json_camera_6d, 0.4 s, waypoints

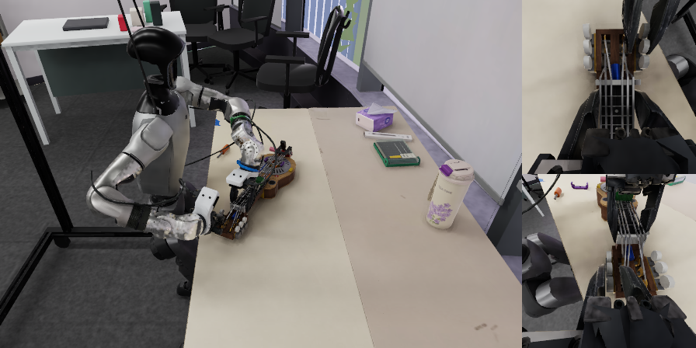R -117 121 1063, 40 -5 92, 89 27 -37, 20. L -60 95 1099, -21 96 16, -90 -26 36, 44. Camera 768, 0 -81 -59
{"right": {"position": [-0.117, 0.121, 1.063], "rotation": [0.232, -0.961, -0.149, 0.888, 0.271, -0.371], "gripper": 0.020}, "left": {"position": [-0.060, 0.095, 1.099], "rotation": [-0.389, 0.067, -0.919, -0.897, -0.257, 0.361], "gripper": 0.044}}

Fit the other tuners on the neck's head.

{"right": {"position": [-0.120, 0.120, 1.066], "rotation": [0.228, -0.962, -0.152, 0.897, 0.269, -0.350], "gripper": 0.021}, "left": {"position": [-0.060, 0.095, 1.099], "rotation": [-0.389, 0.067, -0.919, -0.897, -0.257, 0.361], "gripper": 0.028}}
